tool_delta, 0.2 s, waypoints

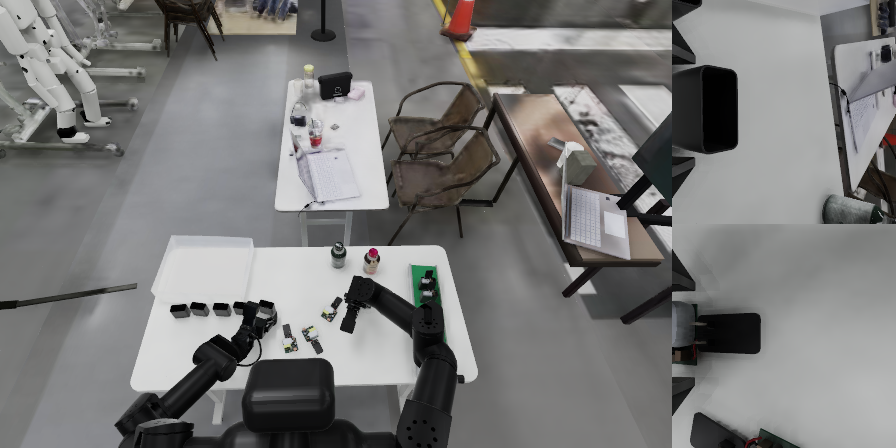R 122 1286 631, 11 94 33, -94 0 33, 63. L -230 1286 585, 25 51 82, 96 0 -29, 70. Camera 1307, 2 78 62, 100 -3 0

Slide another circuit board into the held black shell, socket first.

R504499503500501500499 L501500500500500500501
